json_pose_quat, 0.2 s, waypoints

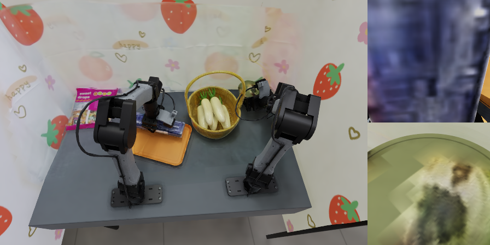R 402 -323 60, 79 29 -54, 33 -94 -3, 90. L 304 149 44, 1 1 -100, -94 34 0, 70. Camera -200 43 841, 53 -3 -85, -9 -100 -2
{"right": {"position": [0.402, -0.323, 0.060], "rotation": [0.094, -0.868, -0.140, -0.468], "gripper": 0.090}, "left": {"position": [0.304, 0.149, 0.044], "rotation": [0.005, -0.572, 0.820, 0.003], "gripper": 0.070}}

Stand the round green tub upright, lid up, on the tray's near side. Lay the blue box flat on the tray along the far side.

{"right": {"position": [0.406, -0.322, 0.070], "rotation": [0.096, -0.858, -0.149, -0.482], "gripper": 0.084}, "left": {"position": [0.302, 0.147, 0.054], "rotation": [0.006, -0.569, 0.822, -0.007], "gripper": 0.063}}
